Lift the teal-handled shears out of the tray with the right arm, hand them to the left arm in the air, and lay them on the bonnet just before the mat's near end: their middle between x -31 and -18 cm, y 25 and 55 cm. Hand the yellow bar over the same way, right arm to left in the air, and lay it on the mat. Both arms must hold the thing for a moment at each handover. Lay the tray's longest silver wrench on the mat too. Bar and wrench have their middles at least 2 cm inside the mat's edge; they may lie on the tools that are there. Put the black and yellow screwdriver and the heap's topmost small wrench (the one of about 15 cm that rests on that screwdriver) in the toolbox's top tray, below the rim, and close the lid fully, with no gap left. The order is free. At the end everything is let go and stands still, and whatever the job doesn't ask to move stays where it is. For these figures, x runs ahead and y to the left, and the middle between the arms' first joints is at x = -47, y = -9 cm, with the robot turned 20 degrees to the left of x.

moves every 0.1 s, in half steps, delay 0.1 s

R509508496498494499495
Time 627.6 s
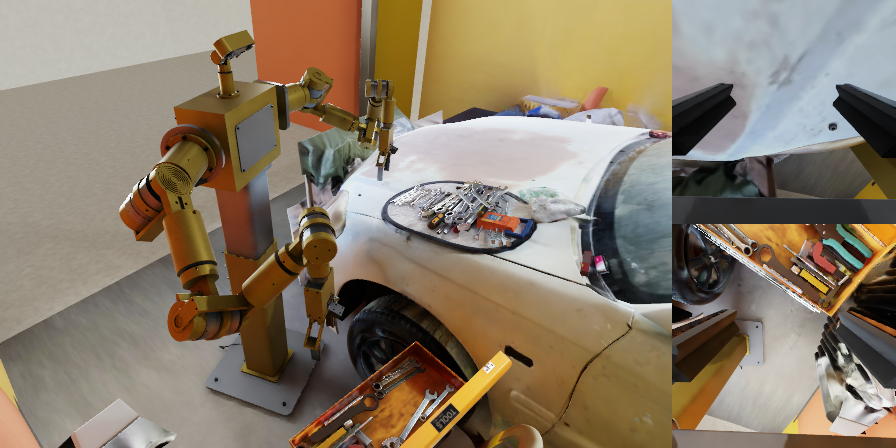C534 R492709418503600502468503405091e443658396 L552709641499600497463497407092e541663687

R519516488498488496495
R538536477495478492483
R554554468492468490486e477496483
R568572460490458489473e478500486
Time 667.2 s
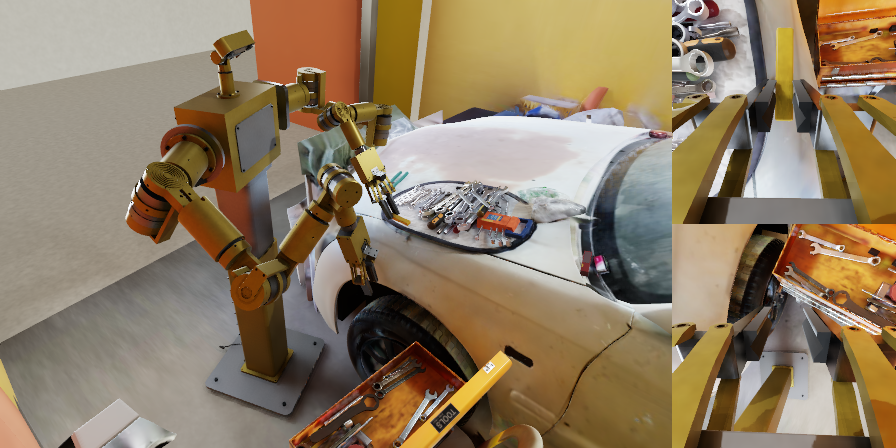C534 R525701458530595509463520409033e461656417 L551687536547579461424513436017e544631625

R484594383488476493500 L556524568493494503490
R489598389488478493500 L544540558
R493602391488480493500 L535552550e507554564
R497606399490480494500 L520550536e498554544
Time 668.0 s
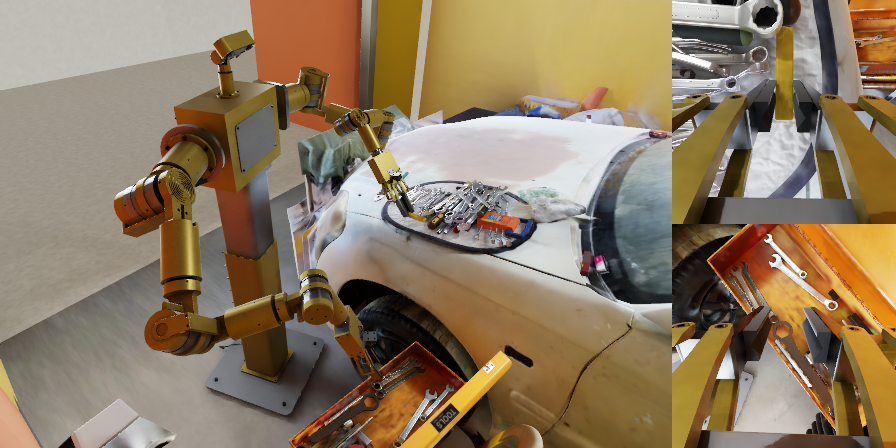C534 R528739419542591508502508400033e425668392 L565698553548578459427509432017e550645648

R504606411493482496500 L493508500e494518498
R507604417494484494500 L494504498e493520496
R509602425494484494500 L488508497
R514590455497490498500 L490506496
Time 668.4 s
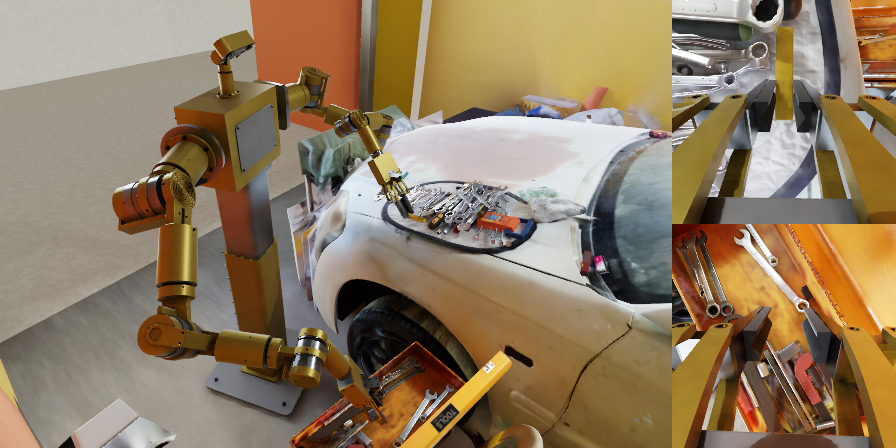C534 R531760400545589509518501402033e421672393 L565699553548578459427510433017e549648648

R522578481500496500500 L492504497
R532568501
R535564512 Le493520496
R530548516 Le492522495
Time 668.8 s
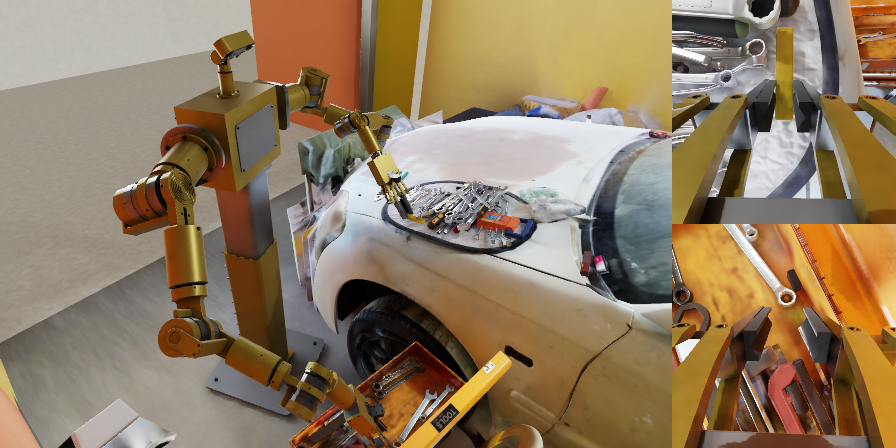C534 R535777394545589510522499403033e427677401 L565699553547578459426510433017e549649648

R524532515 L494504498
R514514509
R506502506
hold
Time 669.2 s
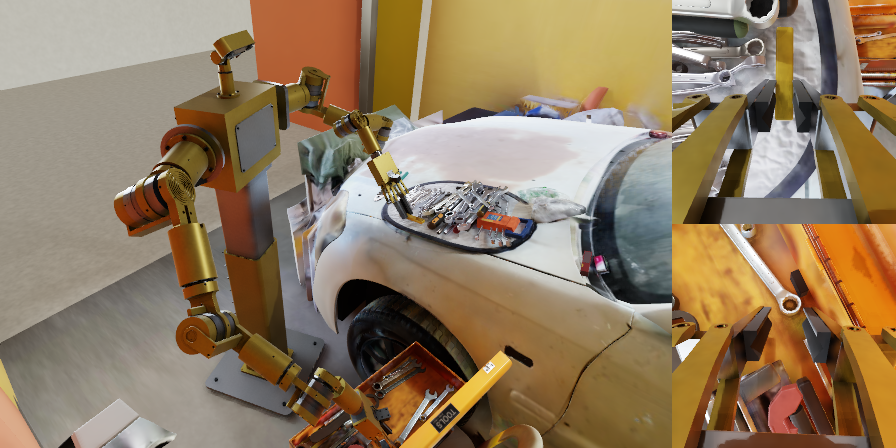C534 R538783396545589510522500402033e434678407 L565699553547578459426509433017e548650647

hold
hold
hold
hold
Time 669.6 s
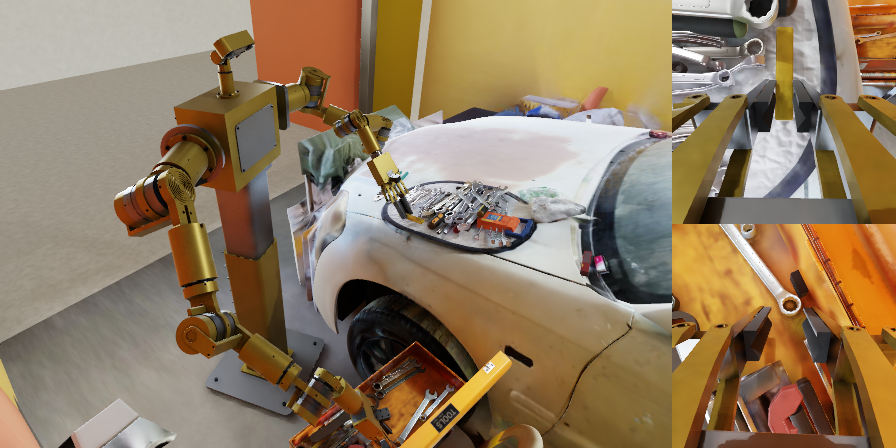C534 R538783396545589510522500402033e434678407 L564699553547578459426509433017e548651647

R506506502
R512510500500502500500
R518514505500504500500
R520516506
R519514507502504501500
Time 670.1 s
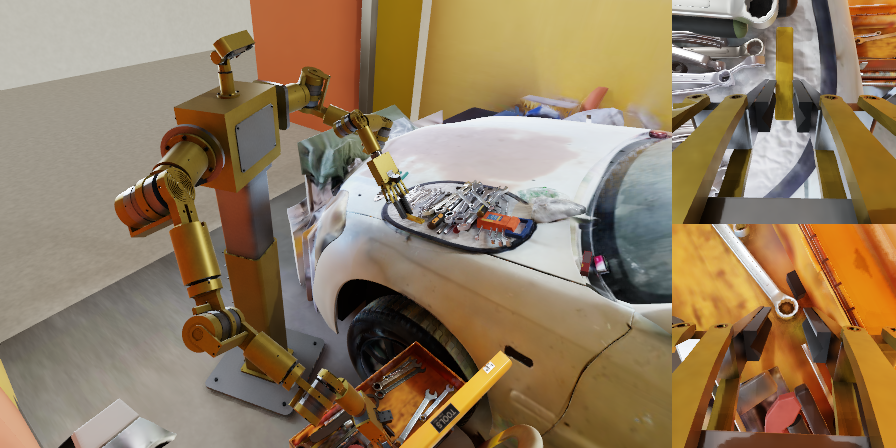C534 R540785396545589509521499402033e437678409 L564699553547578459426509433017e548651647

R517512506
R511504505501502498466
R505500503501502498466
R500500500500500500479
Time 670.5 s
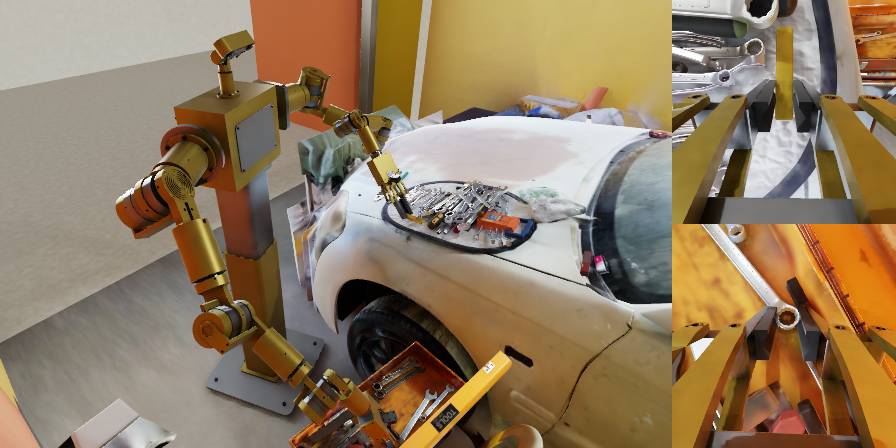C534 R543787397545589509519500402021e442677412 L564699553547578459426509433017e548651647

R499500502499500502480
R500500500500500500480
R500500500500498500480
hold
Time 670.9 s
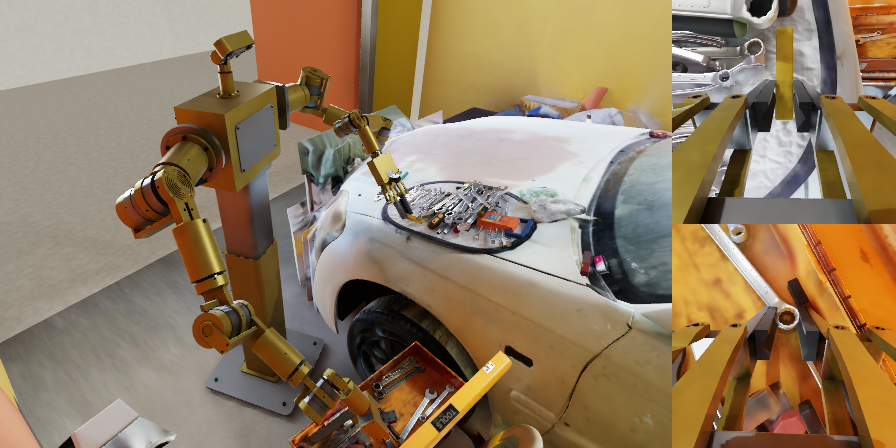C534 R543787397545589509519500402021e442677412 L564699553547578459426509433017e548651647

hold
hold
hold
R496490500 L500500500500500500524
R492478497 L500500500500500500524
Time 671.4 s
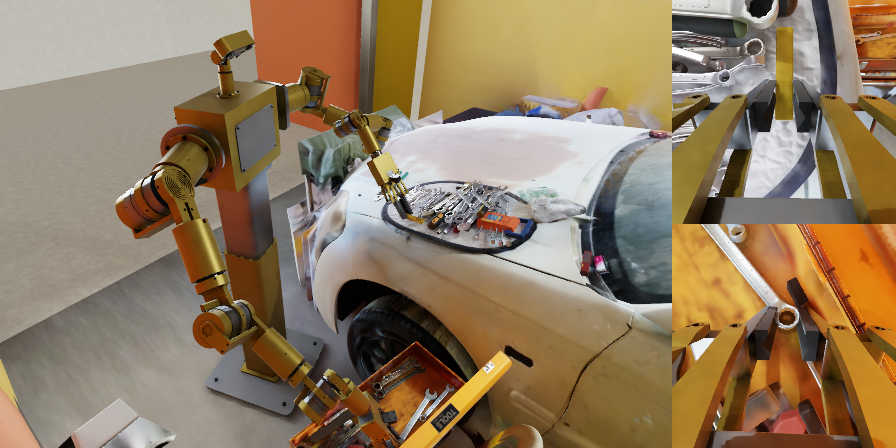C534 R543787397545589509519500402021e441677412 L564699553547578459426509433018e548651647

R480462490498500499490 L498488503500500500521
R471452486497502501490 L494474506500500500505
R450468482496508502490 L488446511e500490481
R439482485496514502490 L483422513e501480472
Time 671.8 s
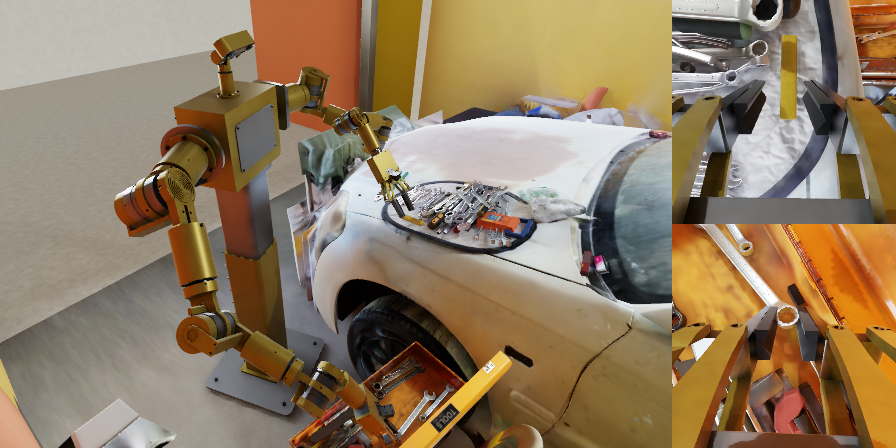C534 R540778396546588508515501401020e432678405 L564696555547579460427510432039e548649647

R424498485495516504490 L497418505494504501505
R423504487495518504490 L518420502493506500505
R425506488495518504490 L560430502491506499516
R429506489495516504490 L589438497489508498514e514492553
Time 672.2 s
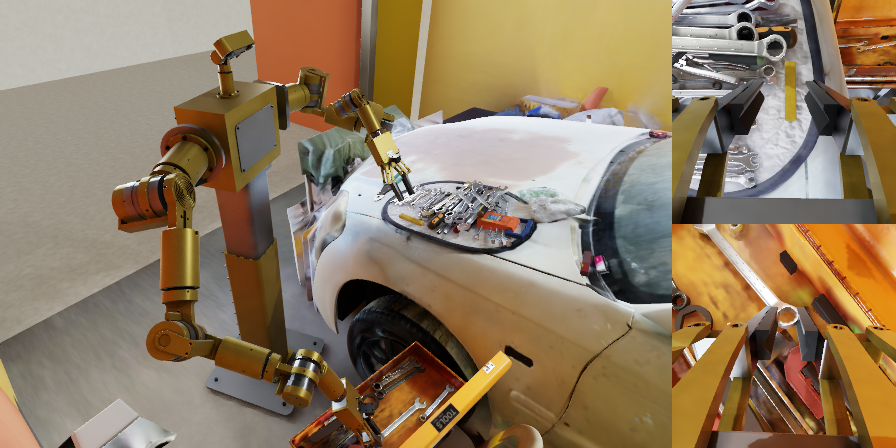C534 R526777395545589500501500400019e418678397 L565681556545578456424507436045e550644646

R450512492496510502490 L613442500487508499524e511498561
R471520494499504502490 L620444497486510500516
R487522499 L627444502486508500519
R496520500 L627440502487508499511
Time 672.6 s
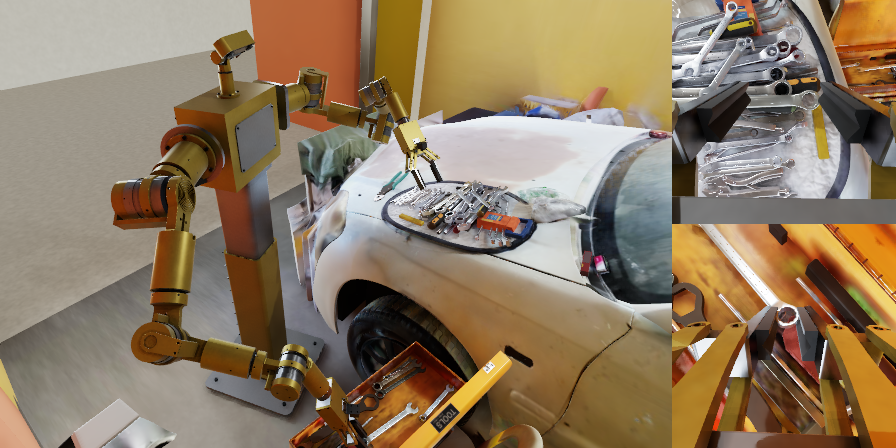C534 R518779393544590495494498400019e410677394 L587669554541573445418503443071e552642657

R498512499 L618444501487510499507
L612446499486508500500
L589470490490504501500
L568490479493504500500
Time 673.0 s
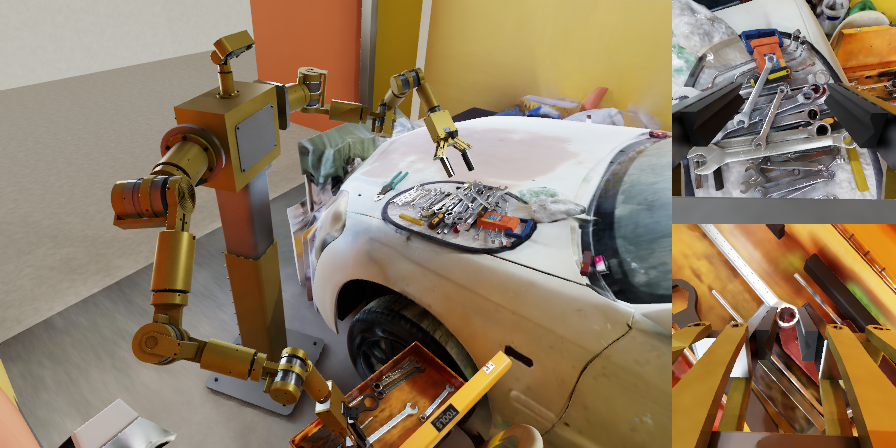C534 R518781393544590495494498400019e410678395 L610659553537567436414500450079e554638661

L549520460
L539542449
L521540456
L511530471
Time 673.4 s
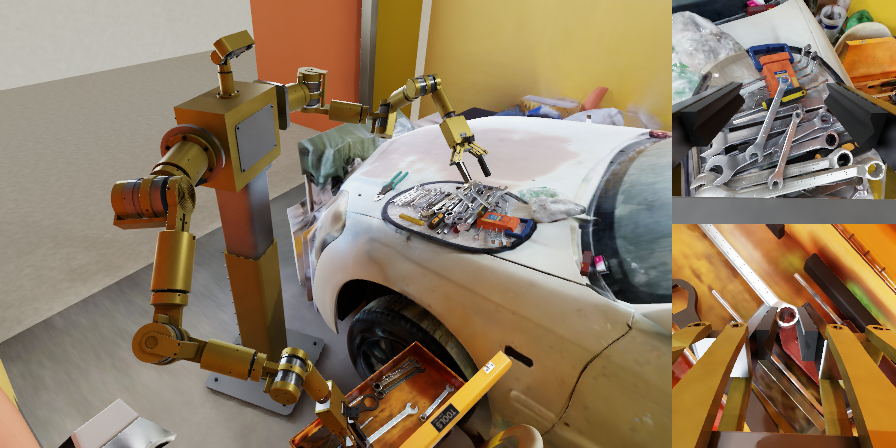C534 R518781393544590495494498400019e410678395 L620662545536565433413498451079e554636656

L505514484
L500506496
hold
hold
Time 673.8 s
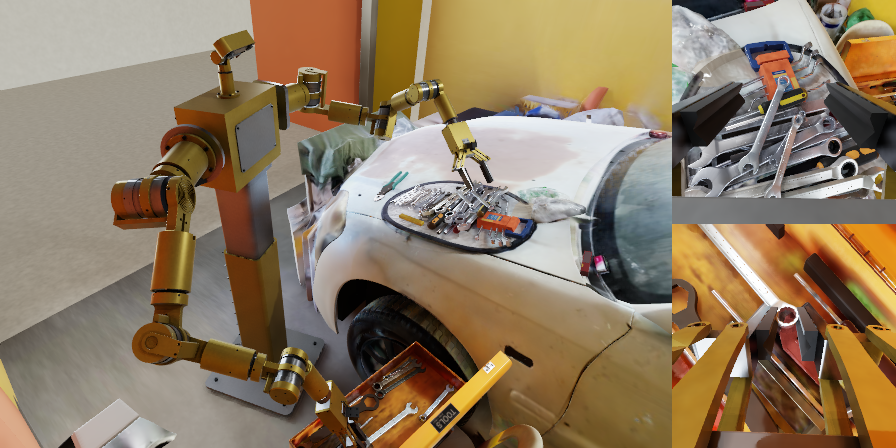C534 R518781393544590495494498400019e410678395 L621665542536565433413498451079e553637653

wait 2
R500500500499500502514
R499500502499500502513
R502500501500500500512
hold
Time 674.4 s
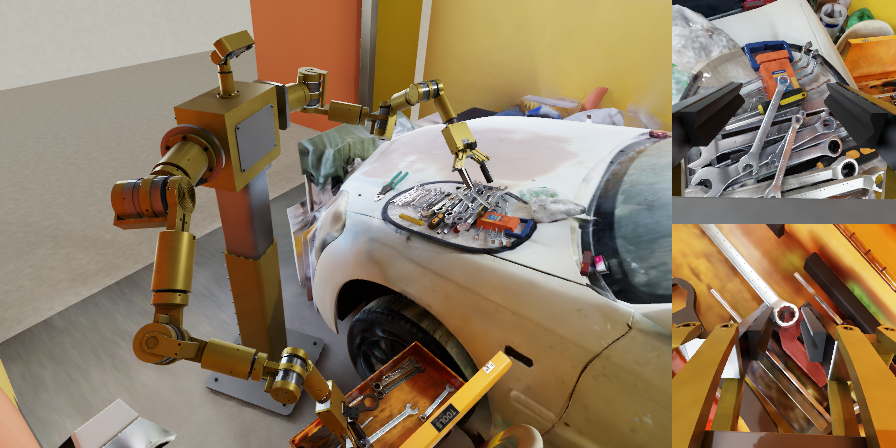C534 R518781393543590495494497400029e411678395 L621665542536565433413498451079e553637653

hold
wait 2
R494486501
R488474504
R489470503498494499500
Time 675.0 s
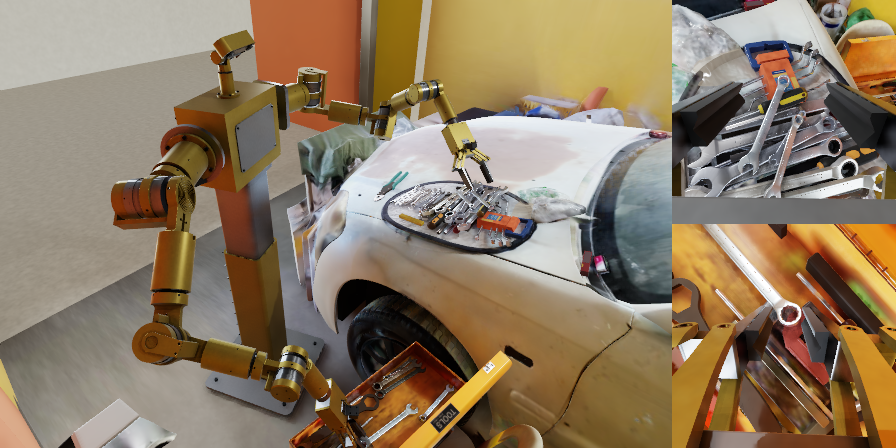C534 R517779394543590495494498400031e410678394 L621665542536565433413498451079e553637653

R492472505497490498500
R512486510497476493500
R530500519498462492500
R543508525499454490500
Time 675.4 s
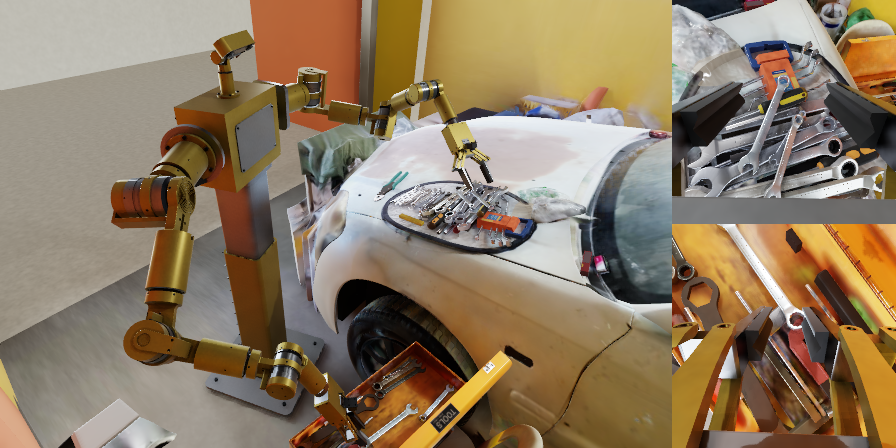C534 R518775397546589500509496400031e409675392 L621665542536565433413498451079e553637653

R558506532497446486500
R557508533499448487500
R554506534500454488500
R548506528504468490500
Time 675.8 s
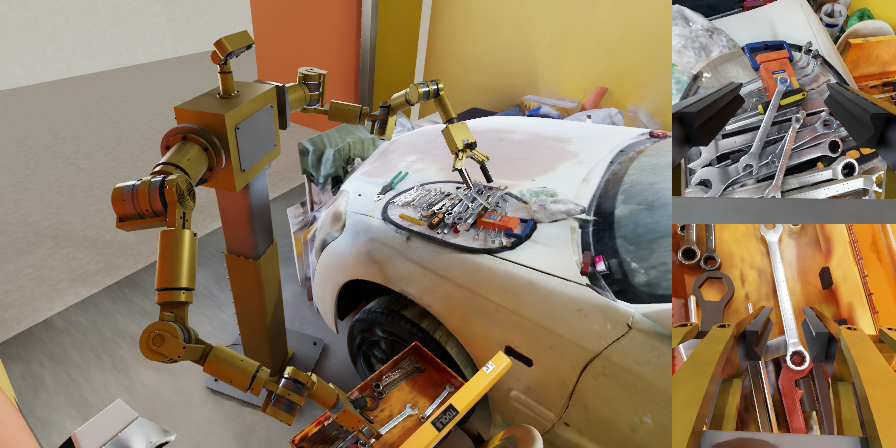C534 R528778402550585517548490413031e416678396 L621665542536565433413498451079e553637653

R540508523504480493500
R532514517502492497500
R526520514
R512514510
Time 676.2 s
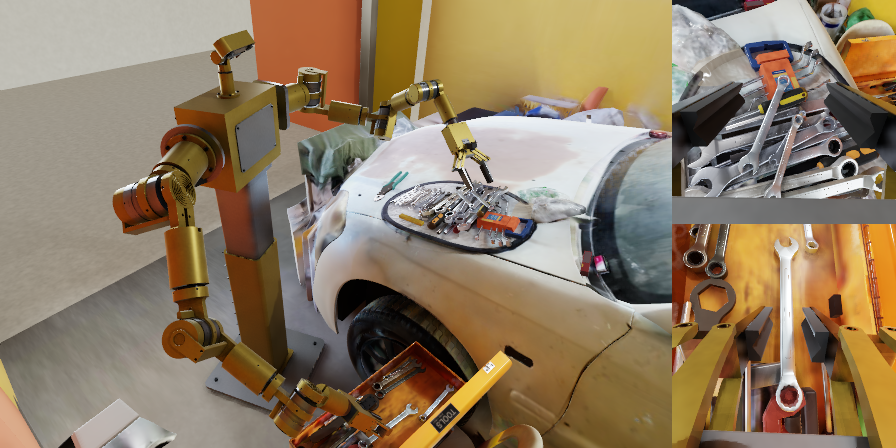C534 R534781406550583525559489420031e426680403 L621665542536565433413498451079e553637653

R506502506
hold
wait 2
R506504502500498500500
R511510505498496499500
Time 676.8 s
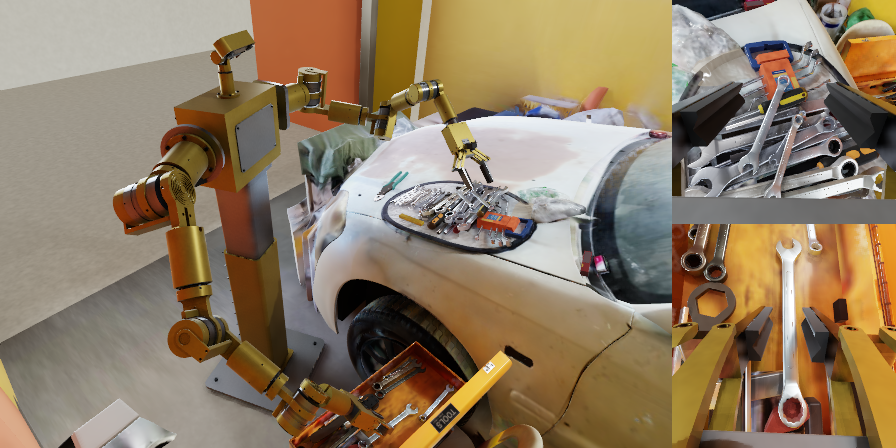C534 R535782407550583526559489420031e428680405 L621665542536565433413498451079e553637653

R518510509
R519514512499498497500
R517512511
R514510511500498500500
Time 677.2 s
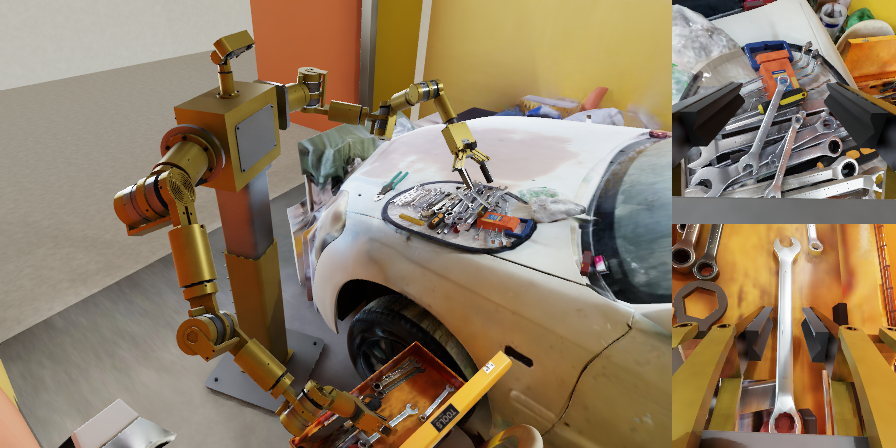C534 R538785408550583526560488421031e433680408 L621665542536565433413498451079e553637653

R510506506500498500469
R507498504501500498469
R502498501500500500480
R500500500500500500486
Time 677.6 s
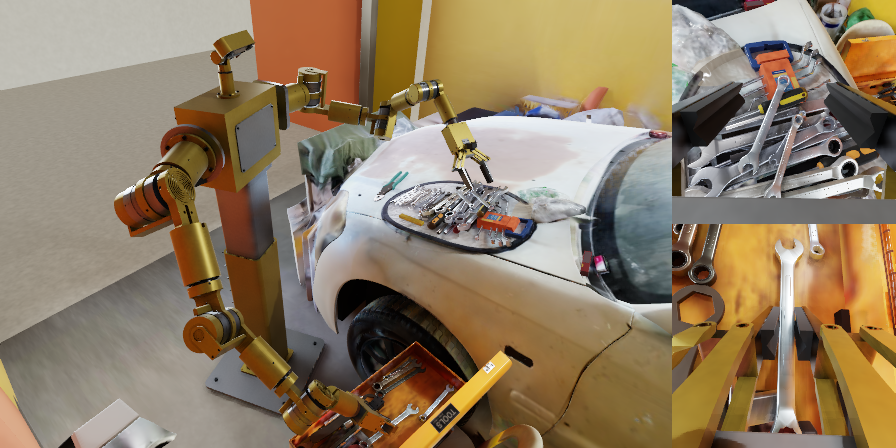C534 R540786409550582526561487422014e436680410 L621665542536565433413498451079e553637653

R497502501500500500486
R500502500500500500486
hold
hold
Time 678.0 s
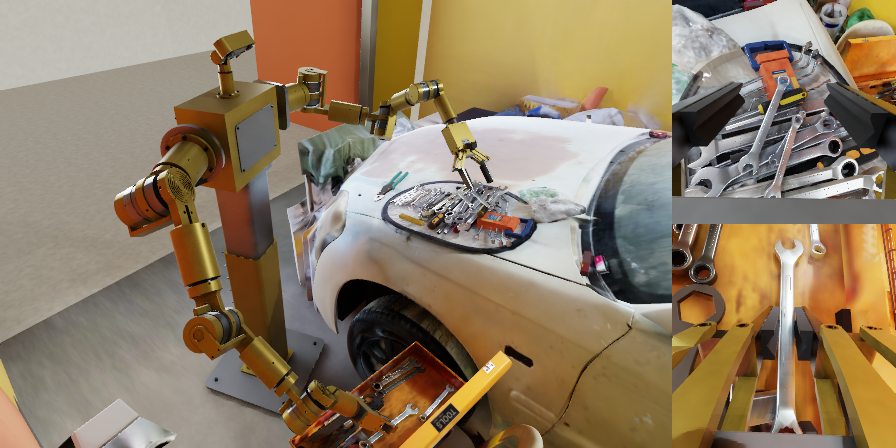C534 R540786409550582526561487422014e435680410 L621665542536565433413498451079e553637653

hold
hold
R497486501 L501504498496498502460
R495472504 L504508498494496506460
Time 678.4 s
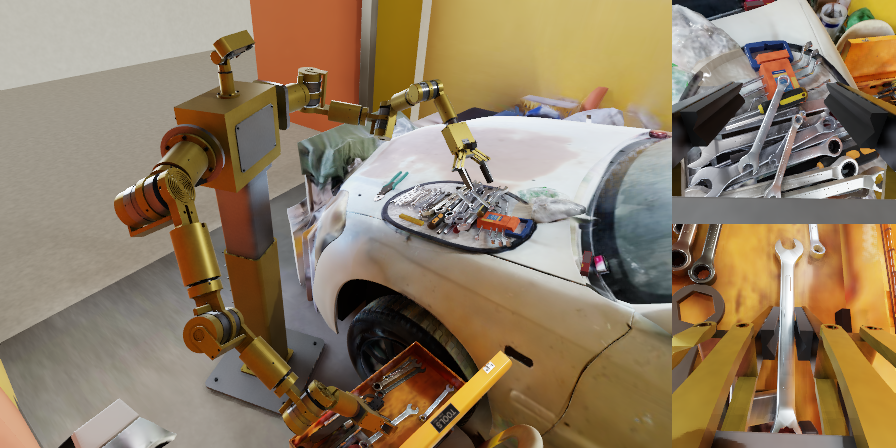C534 R540785409550582526561488422014e435680409 L621665542536565433413497451074e553637653

R487444506 L510522492496496507462
R481422507 L514526481496496507482
R477410509 L514532471
R478406517 L514534466
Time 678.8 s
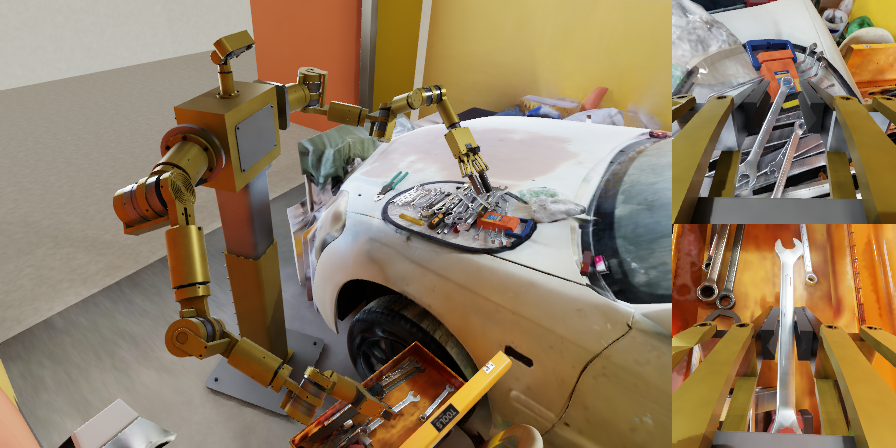C534 R539771412551582526560488421014e426678401 L625669540535564432415493449029e552639651

R476398530498494496490 L510528473
R476390542499492494490 L506520480
R474390552499490494490 L502510489
R478386554500490493490 L500504496
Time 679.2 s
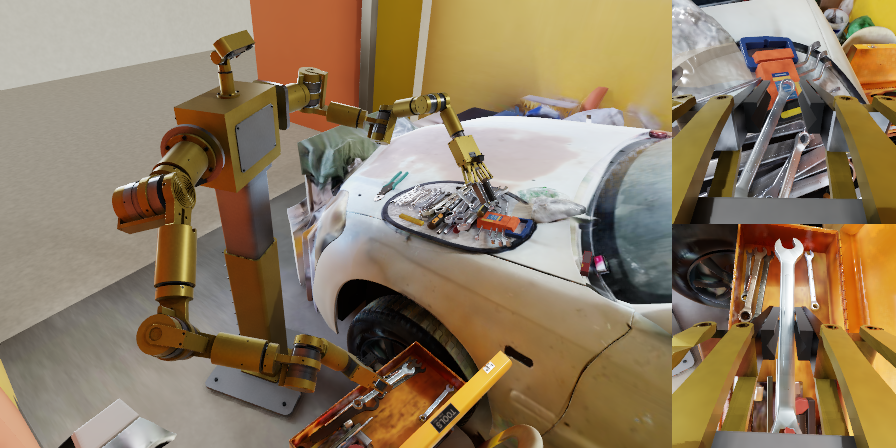C534 R534749421552580528562487423014e417670390 L627674535535564432415492449029e551639646

R478386557501492491490
R478388557501492491490
R482392567500492493490
R487394572500492493490
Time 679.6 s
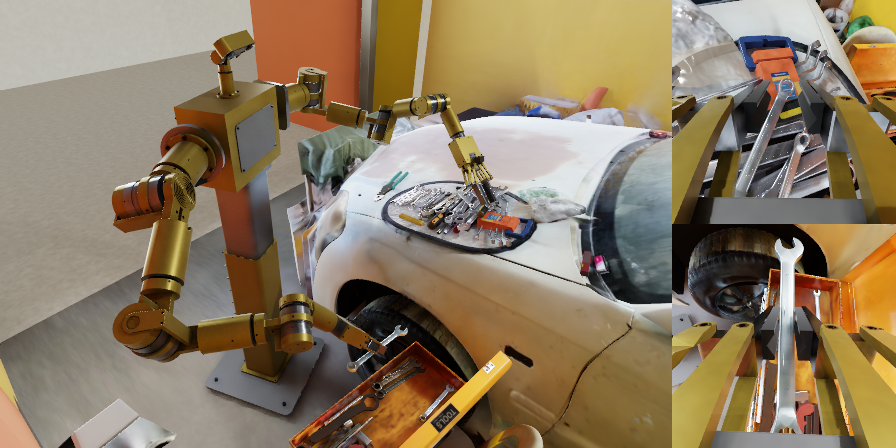C534 R529726435554577533565486426014e414661384 L627674535535564432415492449029e551639646

R499398587501492491490
R505408598501492491490
R513418615502492489490
R518428622502492489490
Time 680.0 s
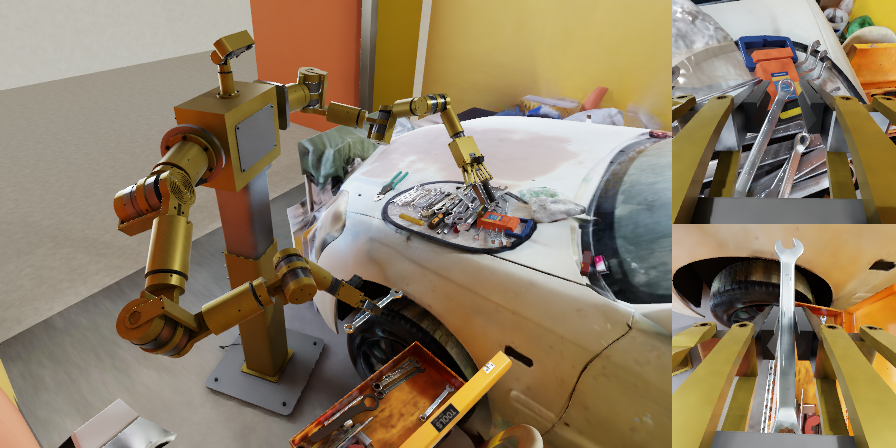C534 R528708453556575536568484428014e421658385 L627674535535564432415492449029e551639646

R521438632504492490490
R526444635505492492490
R524448638504492493490
R523448640503492492490
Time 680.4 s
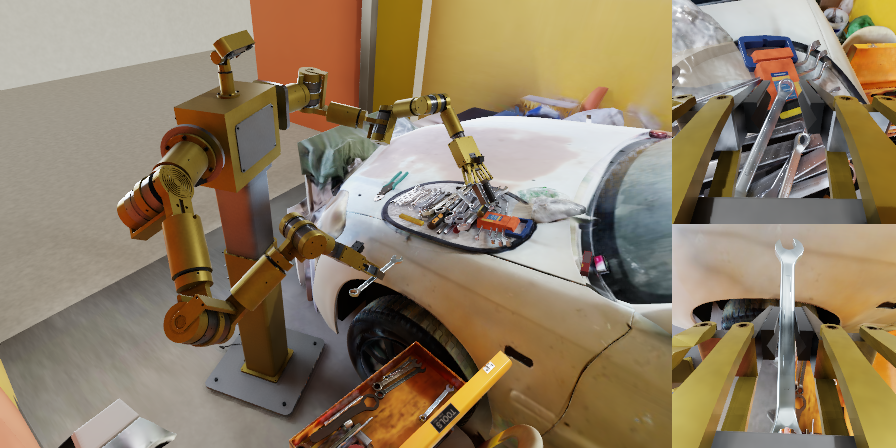C534 R532698477558572539570482431014e438664398 L627674535535564432415492449029e551639646

R524448643504490490490
R520450640504490493490
R524456638503492495490e574486596
R527458640503494495490e566480601
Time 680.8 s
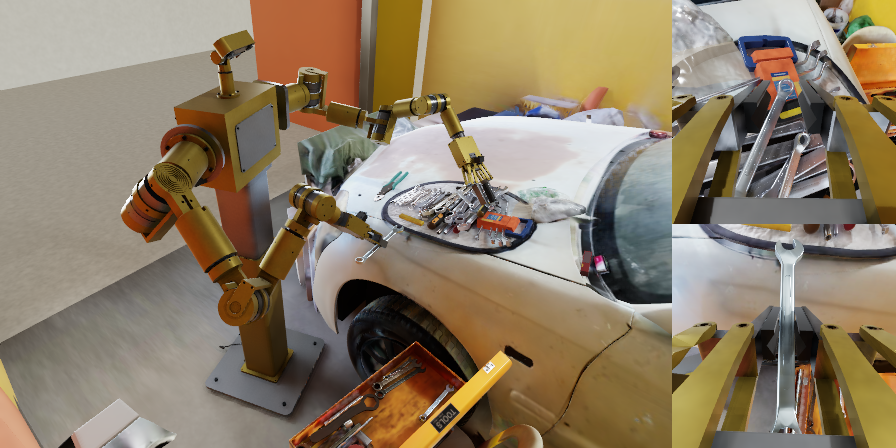C534 R536690504559569542572480434014e454666417 L627674535535564432415492449029e551639646

R531468638503494495490
R533476639503494495490
R537486637
R541492637
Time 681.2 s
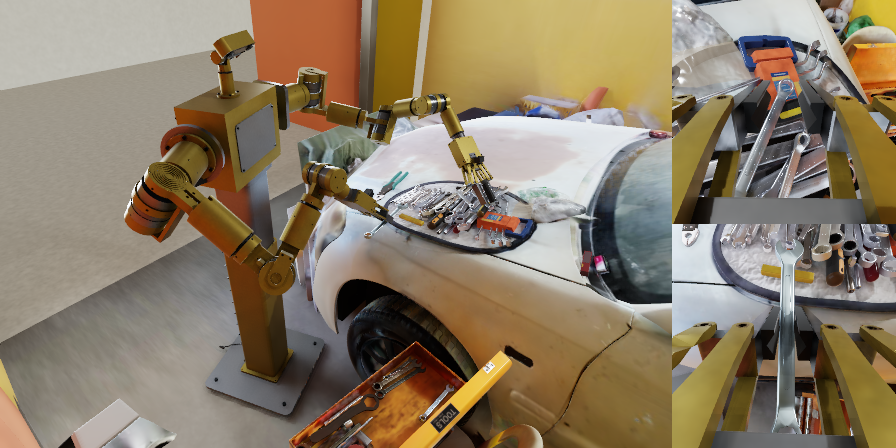C534 R544685530560567544573478435014e465663439 L627674535535564432415492449029e551639646

R545500635
R549504632
R548508630
R548508630
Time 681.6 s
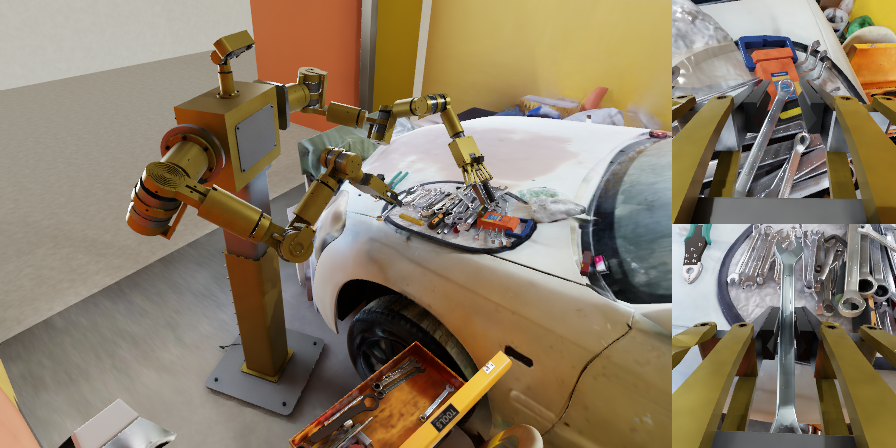C534 R556686556560566545573478435014e469658462 L627674535535564432415492449029e551639646

R540508613
R531508597
R521514565
R510522544e499474528
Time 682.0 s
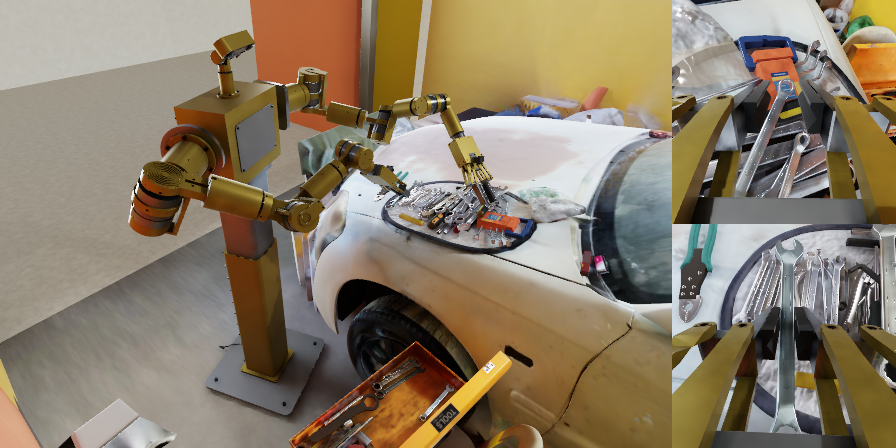C534 R565689576559566545573478435014e469650481 L627674535535564432415492449029e551639646

R507532523e501486510
R506534509
R505530508
R502526508
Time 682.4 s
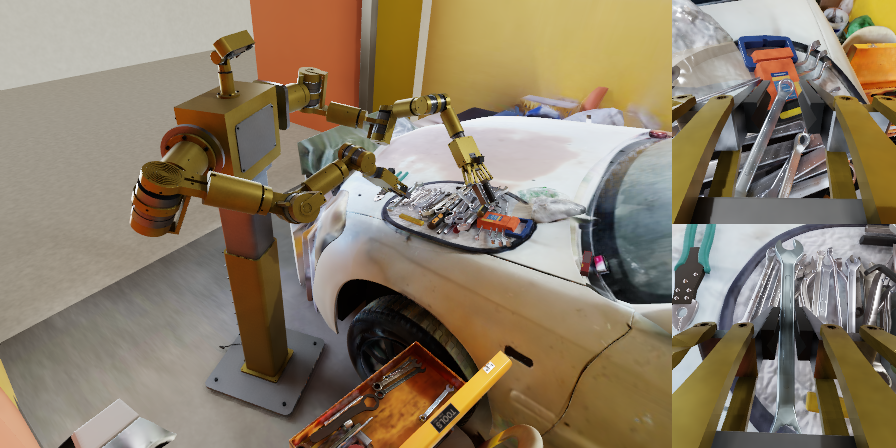C534 R567695580560566545573478435014e469647484 L627674535535564432415492449029e551639646

R500516504
R499506502
hold
hold
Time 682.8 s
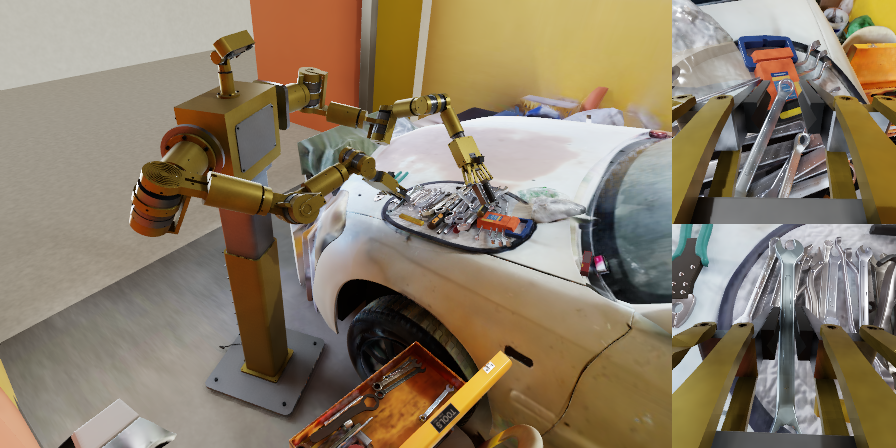C534 R567698581559566545573479435014e468648485 L627674535535564432415492449029e551639646

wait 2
R500500500500498500516 L502504497
R500500500500498500516 L504508490
R494490494500500500514 L504512486
R488478490 L503514483499502502500
R477454481 L504512486
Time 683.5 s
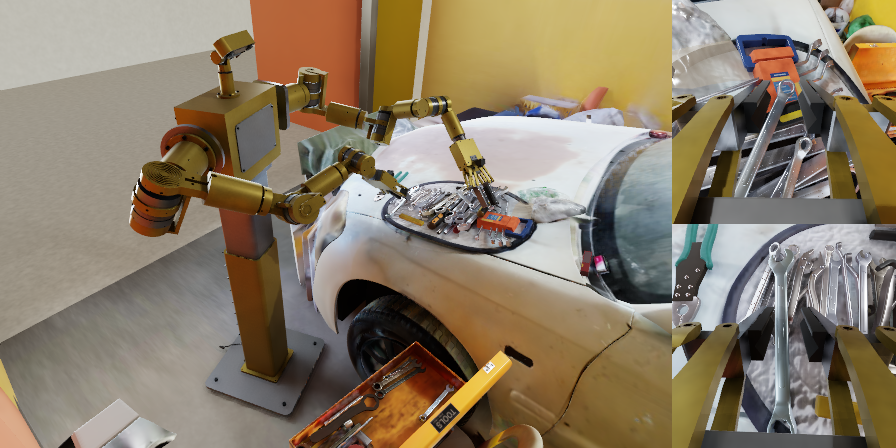C534 R566696581559566546574479436028e469648484 L627677533535564432414492449029e551639644

R469436471 L503512488
R467426463502502501500e522482446 L503504492500500500471
R466424457507504504500e524476444 L499500497500500500471
R475432449515510510500 L500500500500500500482
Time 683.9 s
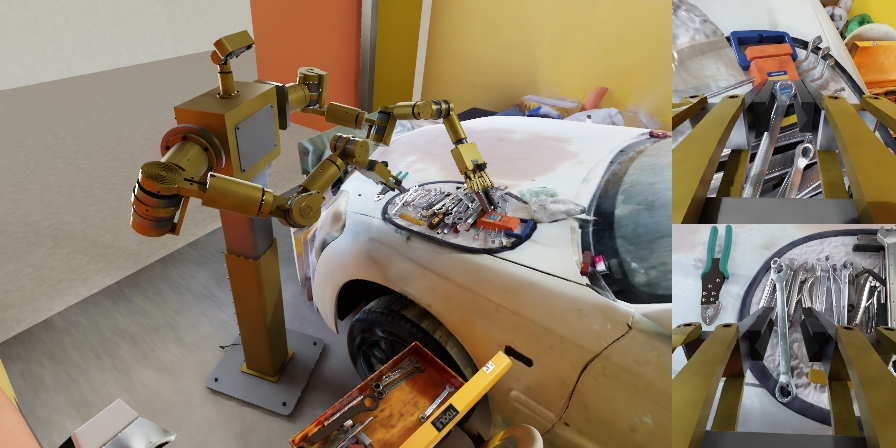C534 R558684576558567547573482434028e471647477 L628679531534565432414492449017e550639642

R481448443523516519500 L500500500500500500486
R484456435531522526507 L500500500500500500486
R485458429536528532507 L500500500500500500486
R485460427540528534508
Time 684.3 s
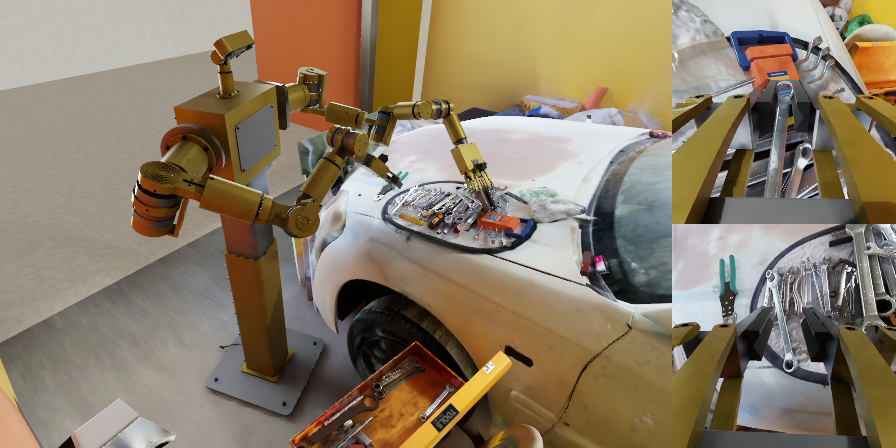C534 R553672564554566552564507424032e474647466 L628679531534565432414491449015e550639642

R485458427540528534505
R484460424541528536500
R483460426541528536500
R489464424540528534500
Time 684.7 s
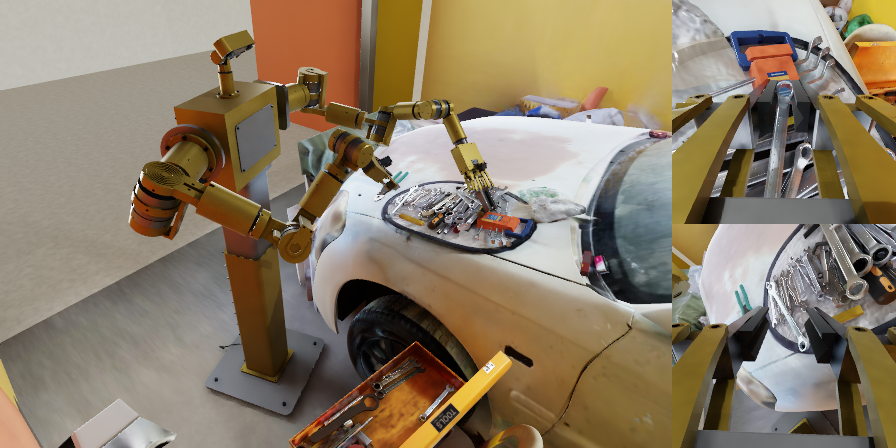C534 R549663550548563561539547421037e473652455 L628679531534565432414491449015e550639642

R492466426540528534500
R504476422540528534500
R516482422540528534500
R528492421541530536500
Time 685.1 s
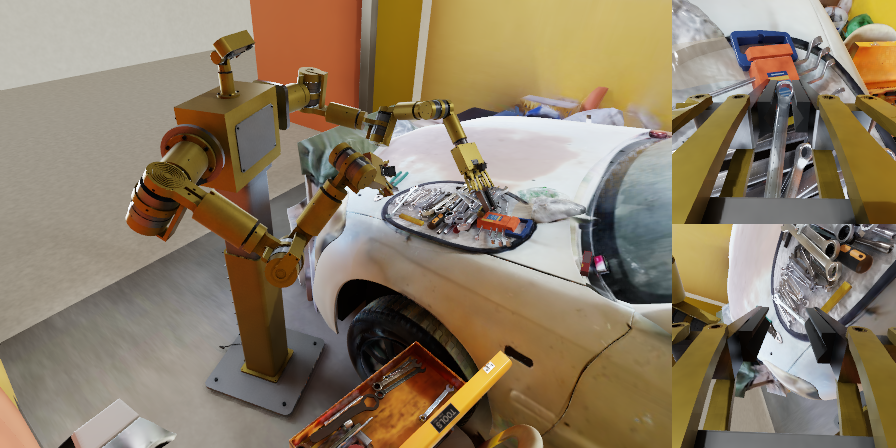C534 R548656535546556569507575435037e471658447 L628679531534565432414491449015e550639642

R536496421541528536500
R537500422539528536500
R539500423538528533500
R532500442531520526500
